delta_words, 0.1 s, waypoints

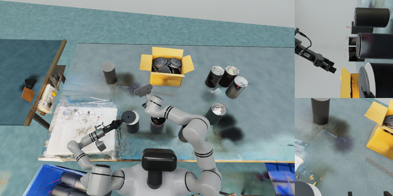R 30 915 535, -4 85 53, 90 -20 39, 63. L -146 1007 448, 84 0 54, 2 100 -3, 3. Camera 1189, 1 85 53, 100 -2 0

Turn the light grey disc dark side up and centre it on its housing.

R right 0 tipaway 0 open 1 L left 1 down 5 tipaway 2 tipleft 1 close 3
